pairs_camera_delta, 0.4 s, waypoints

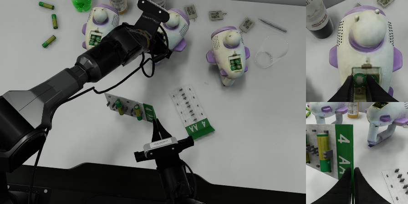R 10 57 747, -26 -80 54, 96 -27 7, 1. L 7 -172 786, 31 -27 91, 84 53 -13, 13. Camera 863, 0 -25 -97

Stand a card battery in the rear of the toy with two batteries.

R: position x=+0 y=+0 z=+0 grip=-1 | L: position x=-1 y=+0 z=-1 grip=+15
